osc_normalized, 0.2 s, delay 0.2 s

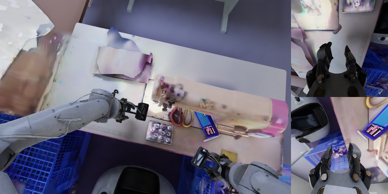R 279 -218 132, 7 20 -98, 94 -35 -1, 49. L 417 160 79, 15 -31 -94, -99 -1 -15, 37. Camera 297 90 916, 24 1 -97, 22 -97 5

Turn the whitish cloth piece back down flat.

[0.000, 0.000, 0.000, 0.000, 0.000, 0.000, 0.17, 0.324, 0.077, 0.029, 0.013, -0.043, 0.035, 0.33]
